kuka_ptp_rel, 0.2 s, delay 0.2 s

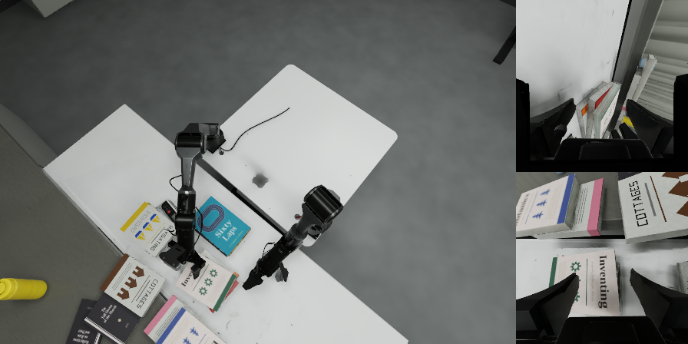R joints 40 123 -102 -11 36 40, 451 51 113, 53 32 -79, 18 -95 -26, 86. L joints -11 91 -14 1 -46 -102, 327 246 71, 88 -13 -46, 48 10 87, 84. Camera 338 294 1181, -29 -26 -92, -66 75 0

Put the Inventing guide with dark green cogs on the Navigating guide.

R: PTP_REL {A1 0.01, A2 0.59, A3 0.36, A4 0.11, A5 -0.85, A6 0.43}
R: GRIP(86.6)
L: GRIP(84.2)
